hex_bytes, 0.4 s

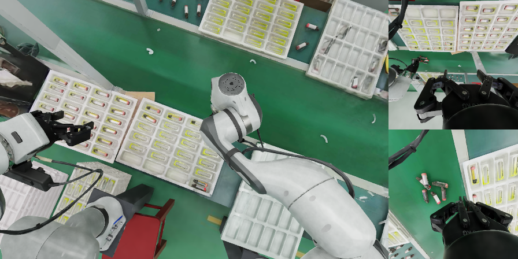R 94 831 192, 0 100 0, -61 0 -79, 8. L -325 532 106, 18 88 44, -94 2 34, 88. Camera 930, -1 99 14, 100 1 0

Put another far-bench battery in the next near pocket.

76453F7C282B7E57E8A30800800800800800800000
